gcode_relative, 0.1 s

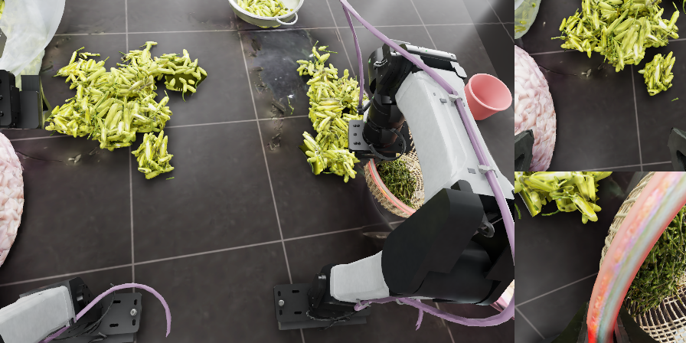R 254 -319 187, -8 -24 -97, -16 -95 26, 13. L 274 281 305, 44 1 -90, 3 -100 0, 90. Camera -4 -5 719, 40 -14 -91, -6 -99 13

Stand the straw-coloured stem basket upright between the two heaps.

T1 G91 G1 X0.4 Y0.2 Z0.1 A0.0 B0.0 C0.0 S0.0
